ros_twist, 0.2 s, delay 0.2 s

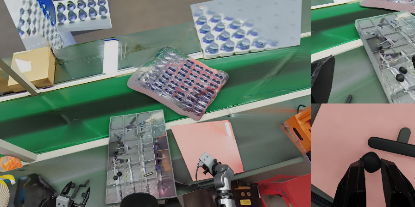R 236 -294 31, 35 28 -90, 67 -75 2, 16. L 161 288 199, 91 -32 -27, -32 -95 4, 80. Camera 63 -43 1138, 45 -2 -90, -7 -100 -1

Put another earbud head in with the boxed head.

right_twist: {linear: {x: 0.060, y: 0.166, z: 0.141}, angular: {x: -0.42, y: -0.06, z: 0.50}}
right_gripper: {position: 0.000}
left_twist: {linear: {x: 0.000, y: 0.000, z: 0.000}, angular: {x: 0.00, y: 0.00, z: 0.00}}
left_gripper: {position: 0.080}
